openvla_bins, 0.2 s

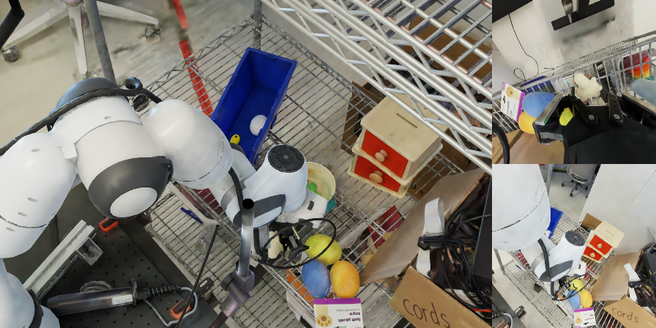R 80 177 1560, 1 55 83, -40 -76 51, 61. Camera 1439, 0 -53 -85

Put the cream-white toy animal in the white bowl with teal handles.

128 128 128 128 129 128 58
